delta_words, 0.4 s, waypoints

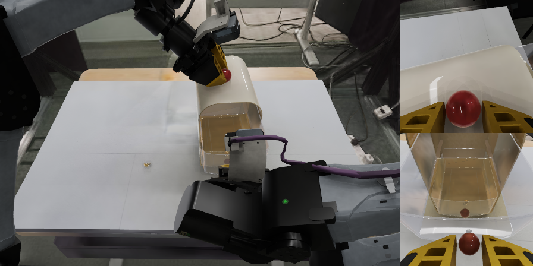R 61 415 291, -2 45 89, 100 -3 4, 17. L 38 333 462, 73 67 -13, -17 -1 -99, 26. Camera 559, -1 74 67, 100 1 0

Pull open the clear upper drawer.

R right 3 up 3 near 20 tipnear 1 tipleft 1 close 17 L right 0 tipaway 0 close 11
